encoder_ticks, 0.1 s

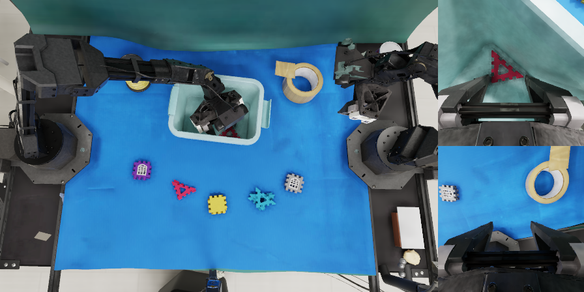R joints -34 -36 44 5 71 -25, 104 -294 190, 5 21 -98, 98 -18 1, 60. L joints 20 32 5 -40 52 101, 68 -12 19, -44 -29 -85, -56 83 1, 60. Camera -158 20 819, 21 -2 -98, 1 -100 2
1662,1634,2548,2105,2858,1765,60,2281,2418,2101,1590,2640,3197,60

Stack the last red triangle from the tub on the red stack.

1662,1634,2548,2105,2858,1765,61,2280,2421,2100,1586,2636,3198,61
